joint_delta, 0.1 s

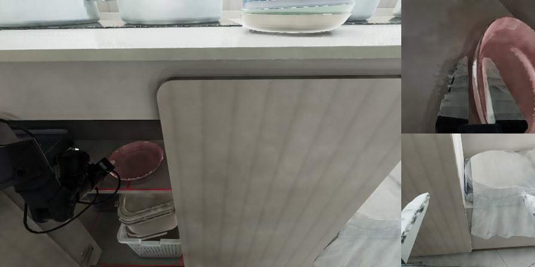R joints 0 -1 -1 2 -3 7, 124 -343 171, 100 -4 -9, -5 -99 -12, 99. L joints 3 137 -48 -70 -3 -39, 532 363 16, 91 2 -41, 27 -78 57, 14. Camera 81 40 461, 82 1 -57, 0 -100 -1

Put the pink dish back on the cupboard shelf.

L499484510501499495512
